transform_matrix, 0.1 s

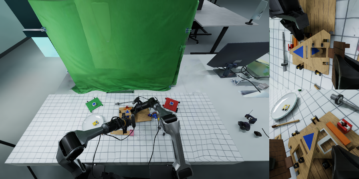R 440 4 35, 3 77 -64, 86 -35 -38, 0. L 310 32 73, 44 -21 -87, -90 -12 -43, 4. Camera -58 -43 899, 65 2 -76, 2 -100 -1
right matrix: 0.514 0.857 0.025 0.440 0.540 -0.346 0.767 0.004 0.667 -0.381 -0.641 0.035; gripper: 0.000
left matrix: 0.016 -0.896 0.444 0.310 -0.971 -0.120 -0.206 0.032 0.238 -0.428 -0.872 0.073; gripper: 0.004

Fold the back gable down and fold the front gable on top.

right matrix: 0.514 0.858 0.026 0.440 0.540 -0.346 0.767 0.004 0.667 -0.380 -0.641 0.035
left matrix: 0.018 -0.898 0.440 0.315 -0.971 -0.122 -0.207 0.034 0.240 -0.423 -0.874 0.070; gripper: 0.000
